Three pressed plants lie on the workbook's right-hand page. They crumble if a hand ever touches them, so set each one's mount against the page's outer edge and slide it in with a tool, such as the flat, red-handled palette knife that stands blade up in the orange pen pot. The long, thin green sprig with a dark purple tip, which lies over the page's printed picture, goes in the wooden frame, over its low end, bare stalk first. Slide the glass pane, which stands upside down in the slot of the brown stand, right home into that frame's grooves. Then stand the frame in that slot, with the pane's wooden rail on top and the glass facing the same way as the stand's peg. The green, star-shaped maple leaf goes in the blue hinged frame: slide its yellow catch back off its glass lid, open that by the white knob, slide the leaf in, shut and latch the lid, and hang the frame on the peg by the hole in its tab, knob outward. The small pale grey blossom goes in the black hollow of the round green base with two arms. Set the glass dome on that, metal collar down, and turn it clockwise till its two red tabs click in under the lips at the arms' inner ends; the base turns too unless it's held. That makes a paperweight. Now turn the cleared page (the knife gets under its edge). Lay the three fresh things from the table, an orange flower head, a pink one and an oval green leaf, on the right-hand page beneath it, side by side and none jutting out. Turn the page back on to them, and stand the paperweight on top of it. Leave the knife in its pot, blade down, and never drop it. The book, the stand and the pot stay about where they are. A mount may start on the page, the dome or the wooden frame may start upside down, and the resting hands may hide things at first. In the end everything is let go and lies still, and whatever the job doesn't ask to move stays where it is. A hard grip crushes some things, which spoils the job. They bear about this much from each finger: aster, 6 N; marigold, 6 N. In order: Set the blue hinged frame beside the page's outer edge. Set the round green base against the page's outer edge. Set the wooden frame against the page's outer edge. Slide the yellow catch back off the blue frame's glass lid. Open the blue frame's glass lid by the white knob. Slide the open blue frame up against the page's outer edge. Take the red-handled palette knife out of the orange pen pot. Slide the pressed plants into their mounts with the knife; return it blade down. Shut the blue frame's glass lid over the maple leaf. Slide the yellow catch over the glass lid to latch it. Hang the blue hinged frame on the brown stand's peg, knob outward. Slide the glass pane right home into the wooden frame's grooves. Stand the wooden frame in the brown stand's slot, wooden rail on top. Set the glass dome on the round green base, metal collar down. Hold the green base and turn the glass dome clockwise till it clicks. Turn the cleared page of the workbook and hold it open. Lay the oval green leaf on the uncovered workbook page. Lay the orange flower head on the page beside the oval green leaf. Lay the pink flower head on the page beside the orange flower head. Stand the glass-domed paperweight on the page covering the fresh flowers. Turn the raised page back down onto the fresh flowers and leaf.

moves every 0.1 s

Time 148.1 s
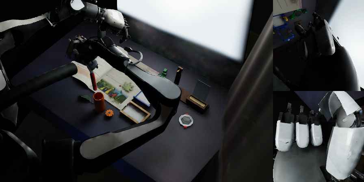C551 R454714454506599490575489435001 L475724499516580442592510539052

R529498504506512515500 L507502494481493498500
R530498504506513515500 L507503493481493498500
R531497505507514515500 L507503494482493498500
R531496505507513514500 L507503493482494498500
R531496504507512514500 L507503493482494498500
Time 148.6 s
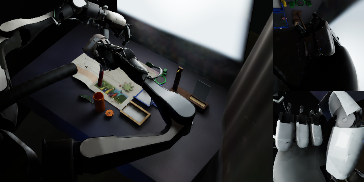C551 R466714456480598500560512421001 L479724495528556422587519545052

R532497505508512514500 L507504493481493498500
R533497505508512515500 L507504493481493498500
R535496505509512515500 L506504493482494498500
R537496505509512515500 L506503493482494498500
R539496506510511514500 L507503493481493498500
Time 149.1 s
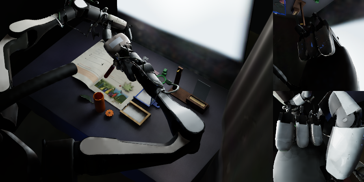C551 R480713458457589518538536415001 L482725492540527413582531548052

R542496506511510513500 L507504493482493498500
R545496507512509511500 L510505485486495498500
R542496507511508511500 L513504479489497499500
R534496506509506508500 L512503478492498499500
R526496504507504506500 L506502486496500499500
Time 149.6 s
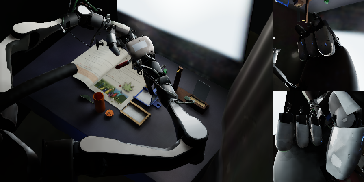C551 R496712461446576536520553418001 L488726484547507412580538546052

R520496504507502504500 L501502494
R517496503506501503500 L498501501
R514497503505501503500 L498501502
R511497502505501502500 L498500501
R509497502504501502500 L498500501
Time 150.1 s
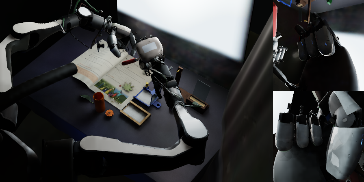C551 R503712462443571543516560422001 L488726483547506412580539545052

R507497502503501503500
R507496502504501502500
R507497502504501502500
R504497501503500502500
R501497501
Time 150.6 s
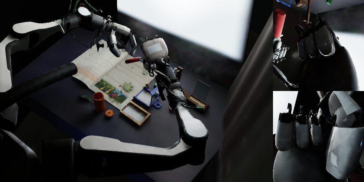C551 R507712463442568546513563423001 L488726483547507412580539545052

R499497501
R498497501
R498497501
R497497500
R498498500
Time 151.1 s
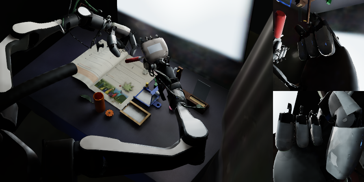C551 R507711463442567546513564424001 L488726483547507412580539545052

hold
hold
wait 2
L504501493
L507501487
L505501489
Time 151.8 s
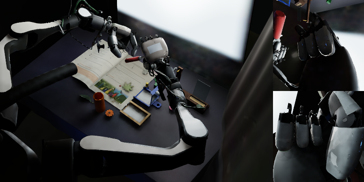C551 R507711463442567547513564424001 L489726482548506412580538547052

L505500488
L505500488
L505500489
L503500493
L503500495
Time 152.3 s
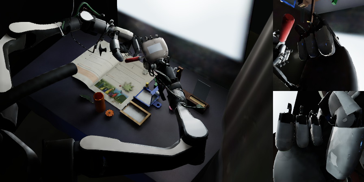C551 R507711463442567547513564424001 L491727477547506412580538546052

L503500494
L503499493
L504499492
L504500492
L502500495
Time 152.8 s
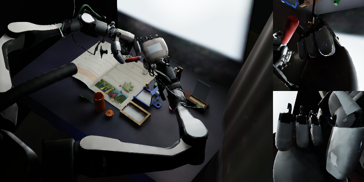C551 R507711463442567547513564424001 L492727474547506412580539546052

L501499498
hold
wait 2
L503501500500500500489
L506502499500500500489
L507502499500500500493
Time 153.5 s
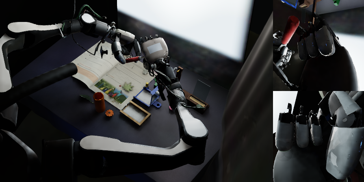C551 R507711463442567547513564424001 L493727474547506412580539546043

L506501499500500500460
L503501498500500500460
L502500499500500500475
L501500499500500500488
L501500500500500500488
L501500500500500500488
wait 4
R500500500500500500540
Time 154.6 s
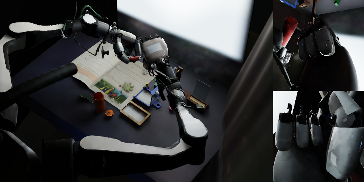C551 R507711463441566546513564424003 L494728474548507412580539546016

R500500500500500500540
R500500500500500500536
R500500500500500500524
R500500500500500500515
R500500500500500500510
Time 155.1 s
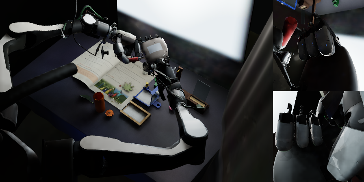C551 R507711463441566547513564424036 L494729474547508412580539546016

R500500500500500500507
R500500500500500500506
R500500500500500500505
R500500500500500500505
R506492495500500500505
R513485490500500500505
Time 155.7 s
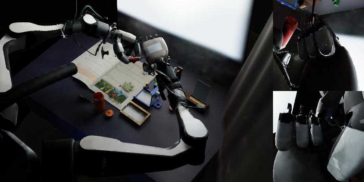C551 R507710462441566546513564424038 L494729474547508412580539546016

R521480487500501500505
R524479485
R517487490
R510494496
R503499499
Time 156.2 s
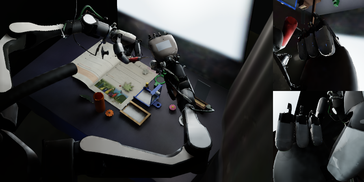C551 R514703458441566547512564425038 L494729474547508412580539546016

hold
hold
hold
R507510491496503497500 L498503506506499499490
R515519482492505495500 L497507513512498499490
R519522479490506495500 L496508515512497499490
